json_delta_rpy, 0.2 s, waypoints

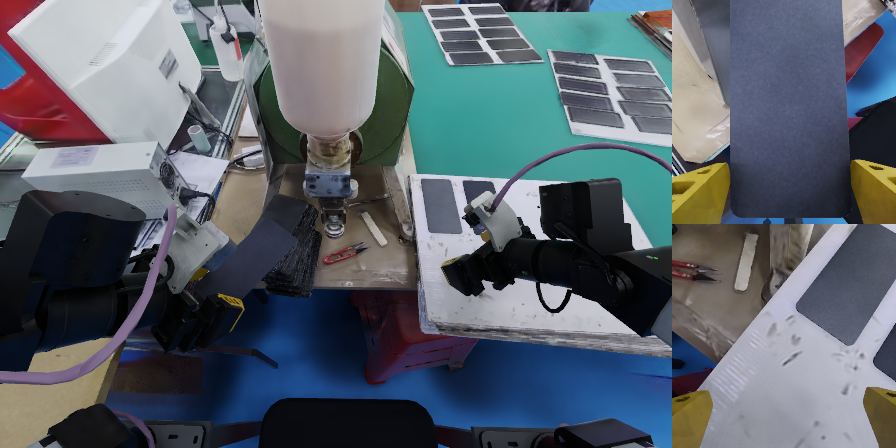R 293 -218 115, 52 34 -79, 59 -81 4, 90. L 195 174 184, 43 -37 -82, -64 -77 1, 71. Camera 58 5 561, 54 2 -84, 2 -100 -1

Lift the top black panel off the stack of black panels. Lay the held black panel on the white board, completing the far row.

{"right": {"position": {"x": -24.1, "y": 32.1, "z": 23.1}, "rotation": {"roll": 0.1, "pitch": -0.1, "yaw": 14.4}}, "left": {"position": {"x": -16.6, "y": -31.8, "z": -8.0}, "rotation": {"roll": -0.5, "pitch": -0.5, "yaw": -14.9}, "grip": 0.68}}
